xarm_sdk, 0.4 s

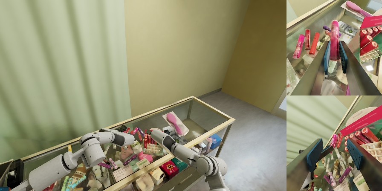R 573 -47 155, 79 50 -36, 3 -62 -78, 45. L 622 67 95, 65 -45 -62, -48 -87 12, 15. Base. Camera 52 0 697, 86 -1 -50, 0 -100 1
right.set_servo_cartesian([572.7, -47.1, 154.8, -115.0, -30.5, -44.4])
right.set_gripper_position(404)
left.set_servo_cartesian([621.6, 67.4, 95.3, 168.7, -51.0, -20.4])
left.set_gripper_position(134)
base.move(0.0, 0.0, 0.0)

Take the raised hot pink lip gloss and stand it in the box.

right.set_servo_cartesian([573.0, -8.2, 167.5, -113.3, -15.2, -42.4])
right.set_gripper_position(396)
left.set_servo_cartesian([603.6, 68.3, 123.7, 156.8, -55.2, -35.7])
left.set_gripper_position(0)
